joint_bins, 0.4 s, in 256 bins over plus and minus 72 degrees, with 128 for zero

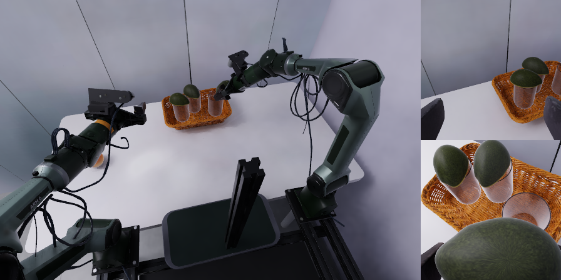R joints 13 102 -71 43 36 -52, 421 -123 194, 43 50 -75, 61 -77 -17, 89. L joints -13 55 -27 26 -9 -23, 315 208 292, 90 -32 -28, -33 -94 1, 92. Camera -202 70 727, 60 -13 -79, -22 -98 0

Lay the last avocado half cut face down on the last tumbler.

125 130 127 126 127 119 211 130 127 125 127 137 129 237
